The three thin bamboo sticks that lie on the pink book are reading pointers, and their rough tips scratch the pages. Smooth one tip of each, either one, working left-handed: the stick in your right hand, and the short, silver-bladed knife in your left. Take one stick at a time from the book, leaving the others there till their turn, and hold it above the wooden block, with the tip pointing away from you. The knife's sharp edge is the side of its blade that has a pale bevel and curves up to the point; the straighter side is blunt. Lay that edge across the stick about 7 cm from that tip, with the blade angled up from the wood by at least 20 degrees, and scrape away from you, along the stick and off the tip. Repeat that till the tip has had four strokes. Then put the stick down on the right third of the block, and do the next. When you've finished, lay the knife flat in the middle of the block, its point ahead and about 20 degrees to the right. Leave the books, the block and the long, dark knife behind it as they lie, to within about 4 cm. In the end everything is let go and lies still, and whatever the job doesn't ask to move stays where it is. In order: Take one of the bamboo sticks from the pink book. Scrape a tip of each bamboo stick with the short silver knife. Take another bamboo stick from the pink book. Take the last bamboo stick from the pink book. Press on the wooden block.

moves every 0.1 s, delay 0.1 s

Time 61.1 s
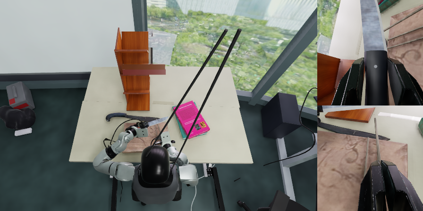C559 R508771359474540588596500528002e550773295 L487761369563545563516572432027e427754311

hold
hold
hold
hold
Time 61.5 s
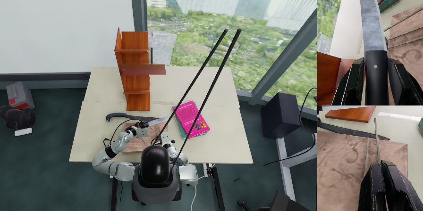C559 R508771359474540588596500528002e550773294 L487761370563545564517572433027e427753311

hold
R508512500501503500498 L499503498497495497490
R516525500502505501498 L499506495494491493490
R517523501503506501498 L499507494494491493490
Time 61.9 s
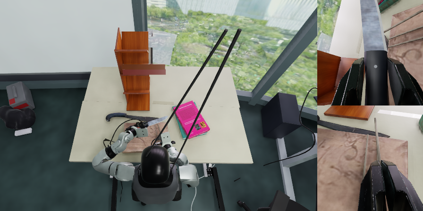C559 R509775358476541588596500527002e552772292 L486761369561545565520571432027e427754311

R510517503505504502498 L498508494493489492490
R506517504505503502498 L498508493492487491490
R505514503503502500498 L499511491489485489490
R502505502 L497512491489485490490
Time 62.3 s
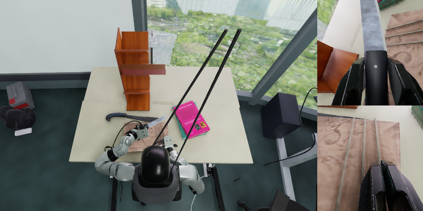C559 R513783359480539590598501522002e557770285 L486764367557546568536561429027e429758310

L496513491489484490490
L496513490489484490490
L499513487488485489490e495491504
L503513483488488489490
